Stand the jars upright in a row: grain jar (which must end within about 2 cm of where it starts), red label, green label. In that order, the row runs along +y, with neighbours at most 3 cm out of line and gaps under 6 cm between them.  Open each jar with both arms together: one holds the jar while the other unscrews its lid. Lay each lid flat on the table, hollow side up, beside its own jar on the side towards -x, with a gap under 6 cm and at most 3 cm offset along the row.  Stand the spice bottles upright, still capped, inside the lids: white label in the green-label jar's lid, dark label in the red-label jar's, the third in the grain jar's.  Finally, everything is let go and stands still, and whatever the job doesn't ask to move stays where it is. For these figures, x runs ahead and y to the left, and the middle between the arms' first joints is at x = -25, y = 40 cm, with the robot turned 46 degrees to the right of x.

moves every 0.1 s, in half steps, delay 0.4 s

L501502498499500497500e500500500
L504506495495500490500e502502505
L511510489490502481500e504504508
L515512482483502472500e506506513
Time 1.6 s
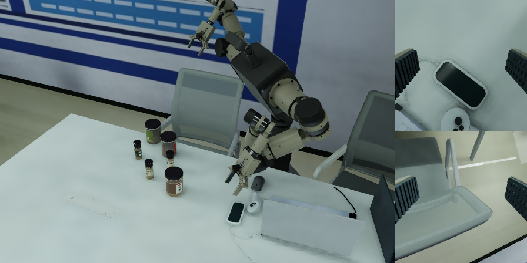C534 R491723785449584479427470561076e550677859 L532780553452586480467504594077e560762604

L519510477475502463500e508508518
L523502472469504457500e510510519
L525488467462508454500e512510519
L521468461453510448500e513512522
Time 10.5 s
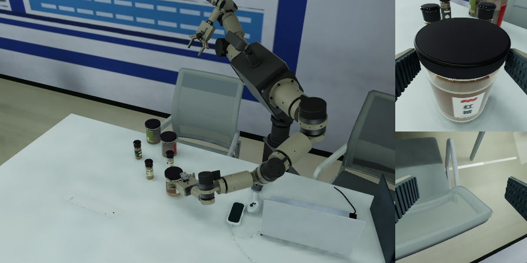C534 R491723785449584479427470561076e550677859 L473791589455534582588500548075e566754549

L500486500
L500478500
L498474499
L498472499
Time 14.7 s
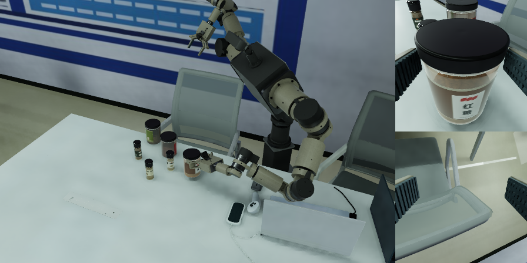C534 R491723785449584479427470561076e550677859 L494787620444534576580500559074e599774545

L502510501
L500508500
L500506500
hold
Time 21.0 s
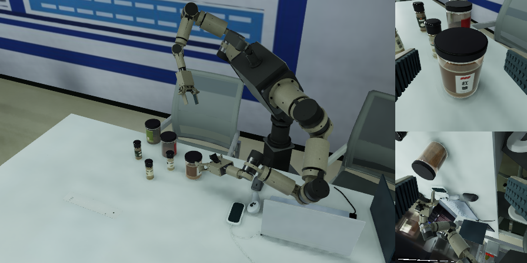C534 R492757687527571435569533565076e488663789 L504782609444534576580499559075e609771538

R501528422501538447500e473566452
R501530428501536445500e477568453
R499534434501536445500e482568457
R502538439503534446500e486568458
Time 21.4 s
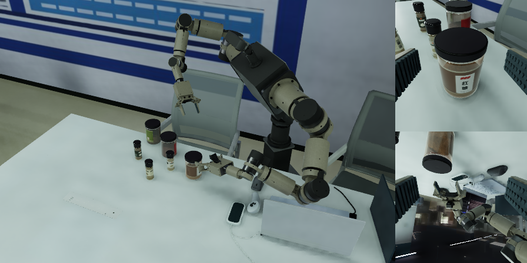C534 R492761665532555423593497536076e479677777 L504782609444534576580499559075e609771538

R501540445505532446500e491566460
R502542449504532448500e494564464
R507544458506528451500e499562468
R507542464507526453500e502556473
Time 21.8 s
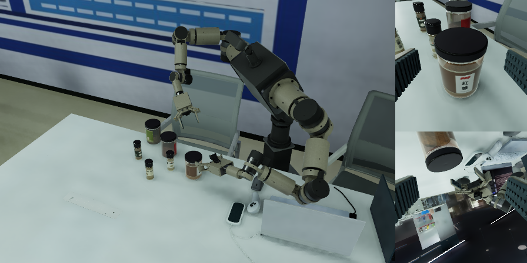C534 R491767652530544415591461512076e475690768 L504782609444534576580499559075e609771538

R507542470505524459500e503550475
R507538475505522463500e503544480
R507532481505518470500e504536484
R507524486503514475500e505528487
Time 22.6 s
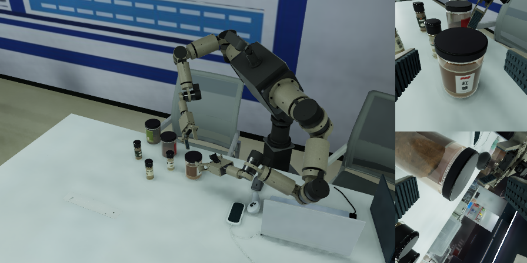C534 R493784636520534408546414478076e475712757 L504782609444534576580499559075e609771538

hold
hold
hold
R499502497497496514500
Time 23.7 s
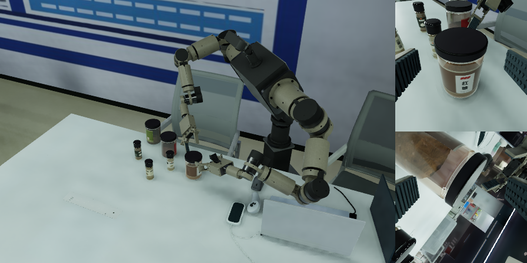C534 R493787634519534408559421483076e477714753 L504782609444534576580499559075e609771538

R500504496494488532500
R498506493494488532500
R498504493492488533500
R500506494494488532500
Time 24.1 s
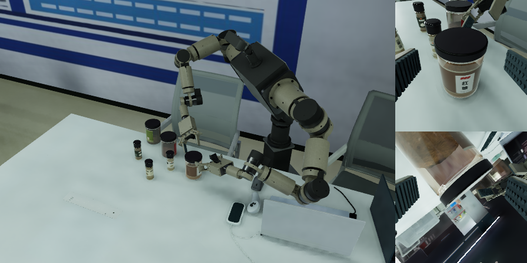C534 R493788633519534408578438493076e479714750 L504782609444534576580499559075e609771538

R500506494494488532500
R500504494493488531500
R500504494493488531500
R500504494494488532500
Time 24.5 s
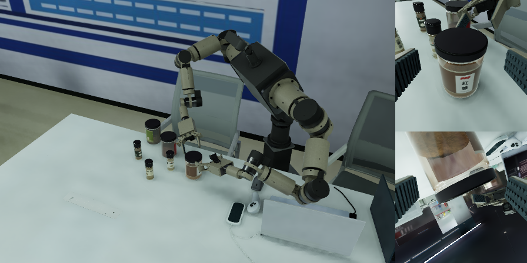C534 R493789632519534408591459504076e480714747 L504782609444534576580499559075e609771538

R500506489495488530500
R502504484493490530500
R504502482496494516500
R504502482
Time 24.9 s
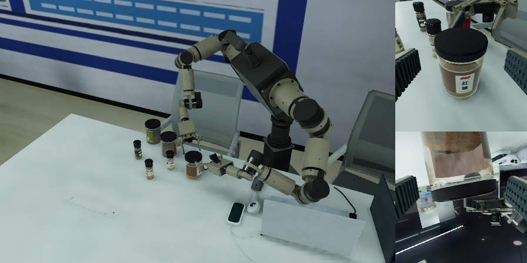C534 R493790630519534408598487515076e483714744 L504782609444534576580499559075e609771538

R503500482
R504500484
R504500489
R502500494
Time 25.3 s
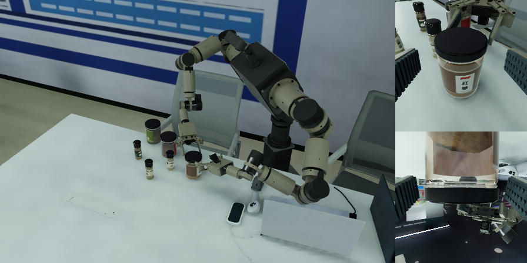C534 R493791627519534408598500520076e485715741 L504782609444534576580499559075e609771538

hold
R500500500500500500460
R500500500500500500460
R500500500500500500460
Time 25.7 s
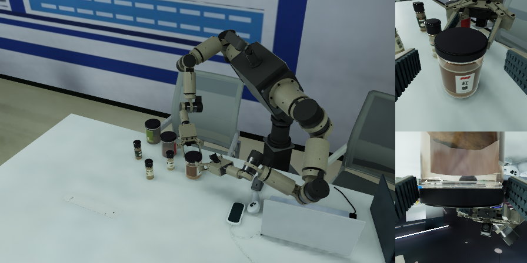C534 R494791624519534408598500520076e486716740 L504782609444534576580499559075e609771538

R500500500500500500460
R500500500500500500460
R500496500
R500494500
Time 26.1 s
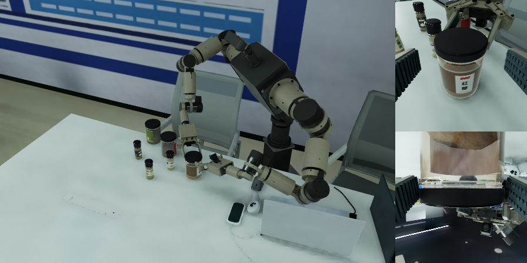C534 R494791624519534408598500520074e486716740 L504782609444534576580499559075e609771538

R500486500
R500478500
R498474499
R498472499e491482512
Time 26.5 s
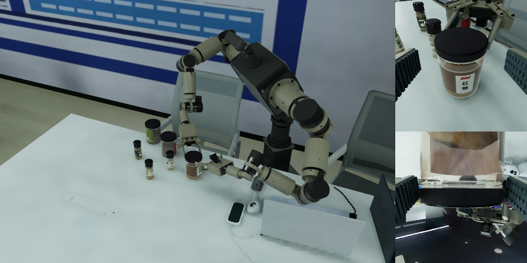C534 R494791624519534408598500521074e486716740 L504782609444534576580499559075e609771538

R500480500e491490512
R498492499
hold
hold
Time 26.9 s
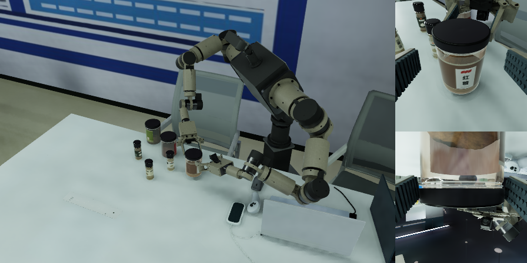C534 R494786624519535408598500521074e486712740 L504782609444534576580499559075e609771538

hold
R497490503 L498490506
R494480504 L495480513500498500500
R490476505 L494476515
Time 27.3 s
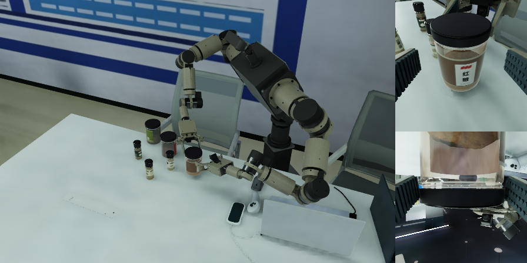C534 R494784624519534408598500521074e484711742 L504782609444534576580499559075e609771538

R489476507 L493476512501498503500
R492482505 L494480511
R492482504 L493484512
R492476505500502500490 L491482514502498501500
R491474507 L491480514
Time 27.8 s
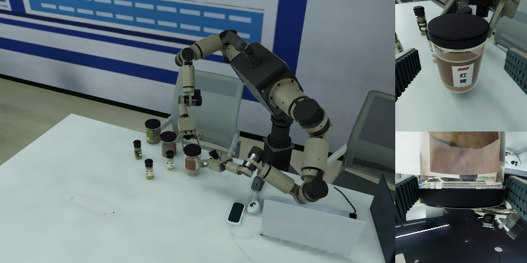C534 R492781625519534408598500521074e484708743 L503778611443534575580500560075e608770539

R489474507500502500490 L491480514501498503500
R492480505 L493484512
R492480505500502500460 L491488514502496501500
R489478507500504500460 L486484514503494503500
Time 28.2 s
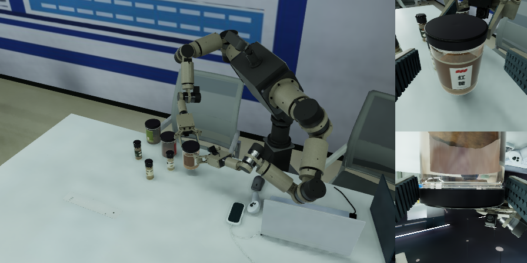C534 R490775626519534408598500520074e483703745 L501773614442532575579500562075e605771539

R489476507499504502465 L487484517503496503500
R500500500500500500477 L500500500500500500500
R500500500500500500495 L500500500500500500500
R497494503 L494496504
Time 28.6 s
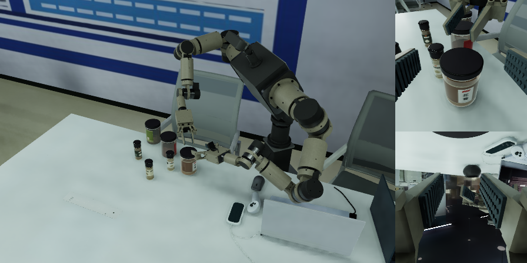C534 R488770628517534408598500517023e483699746 L498770617439530573577501564075e603771541

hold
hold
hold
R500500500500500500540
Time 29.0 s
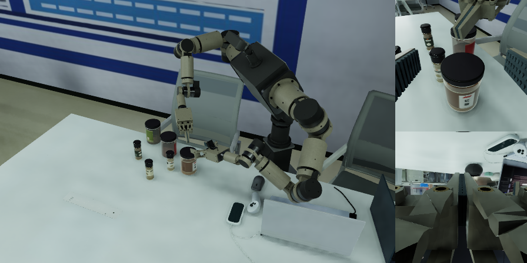C534 R488769628516534407599500517000e483697747 L497769618438530573576501565075e602772541

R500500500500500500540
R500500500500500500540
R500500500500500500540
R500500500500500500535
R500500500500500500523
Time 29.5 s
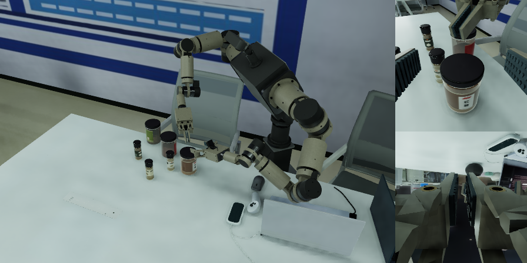C534 R487769628516534407599500517017e483697747 L497769618438529573576500565075e602772541

R500500500500500500509
hold
hold
hold
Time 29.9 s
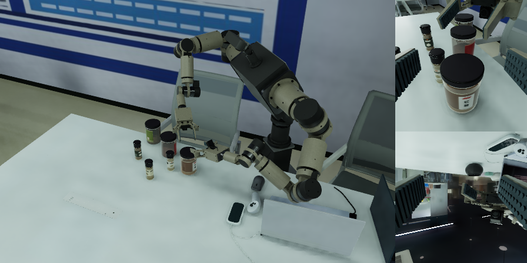C534 R487769628516534407599500517074e483697747 L497769618438529573576500565075e602772541

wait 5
R499502502501504492500e497502503
R498508512500514472500e488512515
R495516524502528448500e477522528
R494522534505536429500e472528536
R498524540503538422500e469534542
R502528546504538420500e471538545
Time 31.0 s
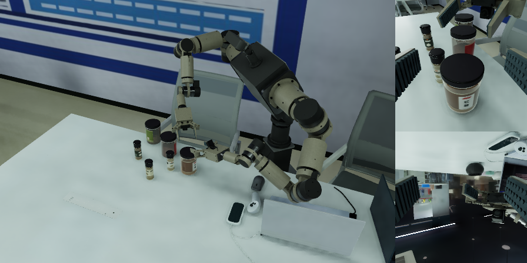C534 R487769629515533407599494513075e482698748 L497769618438529573576500565075e602772541

R507528543506534427500e475534544
R511520534506526445500e481526534
R509510521503514465500e490516522
R504504508500504487500e497506507
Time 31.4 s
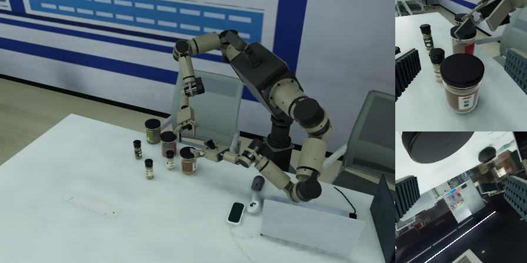C534 R486774637506530405581443487075e476704756 L497769618438529573576500565075e602772541

hold
hold
hold
hold
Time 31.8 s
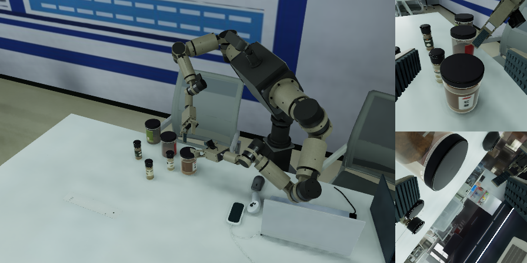C534 R488778643502532405553419474075e473709762 L497769618438529573576500565075e602772541

R506516500500508489500e502514494
R517546506504524467500e504540482
R520554510504526465500e504544482
R511528504502512484500e503524491
R504508501
R500500500
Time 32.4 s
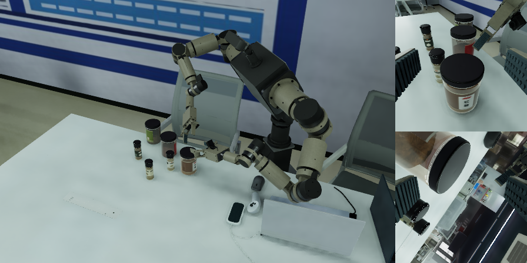C534 R489781643499532405545415470075e473711761 L497769618438529573576500565075e602772541

hold
hold
R499502497501494515500
R498504495501490530500
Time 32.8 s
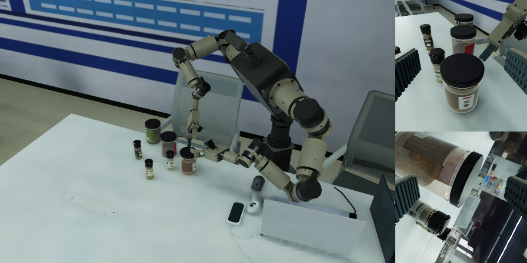C534 R491786644495534406532412466075e474715759 L497769618438529573576500565075e602772541

R498504493503488533500
R498504493503488533500
R496506494501488532500
R498506493503488533500
R498506493503488533500
R498504493501488532500
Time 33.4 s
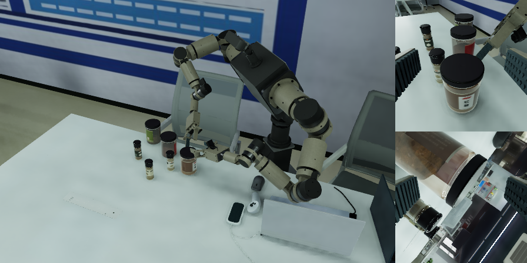C534 R490787643494534406553421468075e475713756 L497769618438529573576500565075e602772541

R496504494503488533500
R498504493503488533500
R498504493501488532500
R498506495503488533500
